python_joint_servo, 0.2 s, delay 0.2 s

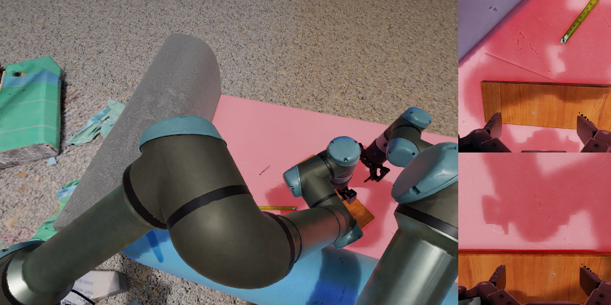R joints 71 -25 70 -122 -85 -158, 712 -379 106, -18 16 -97, -66 -75 0, 87. L joints 38 -30 75 -151 -95 -11, 586 -272 181, 10 -25 -96, 67 73 -12, 88. Camera 196 6 1024, 46 11 -88, 24 -97 0
right.servo_j([1.236, -0.444, 1.218, -2.122, -1.478, -2.750])
right.gripper.move(0.087)
left.servo_j([0.662, -0.518, 1.304, -2.631, -1.652, -0.184])
left.gripper.move(0.088)

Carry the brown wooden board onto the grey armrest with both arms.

left.servo_j([0.655, -0.493, 1.289, -2.636, -1.659, -0.186])
